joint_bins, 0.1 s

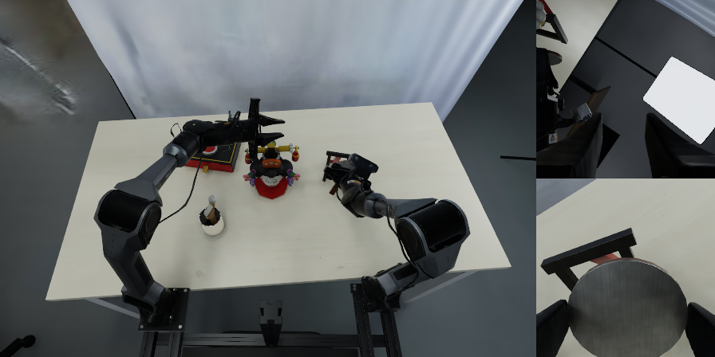R joints 22 90 -27 61 -27 -13, 348 -261 116, 78 -14 -62, -41 -85 -33, 81. L joints -20 104 -79 -89 52 -16, 381 -45 310, 27 -93 -27, 54 -9 84, 28. Camera -161 4 934, 53 -2 -85, -5 -100 -1

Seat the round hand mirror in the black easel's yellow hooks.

132 134 128 122 117 126 175 128 128 128 128 128 128 73
